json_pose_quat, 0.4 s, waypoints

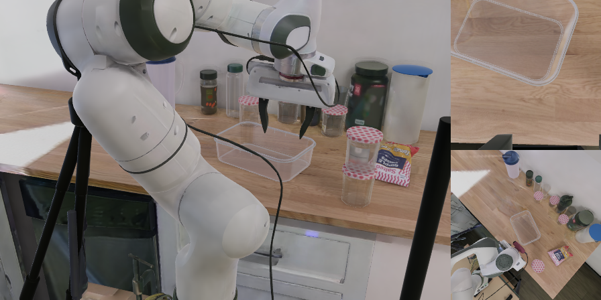R 396 -72 191, 11 7 -99, -3 -100 -7, 82. Camera -612 -202 620, 87 24 -43, 27 -96 0
{"arm": {"position": [0.396, -0.072, 0.191], "rotation": [0.035, -0.998, 0.019, -0.056], "gripper": 0.082}}

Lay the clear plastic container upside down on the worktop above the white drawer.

{"arm": {"position": [0.556, -0.112, 0.164], "rotation": [0.043, -0.981, 0.188, -0.007], "gripper": 0.083}}
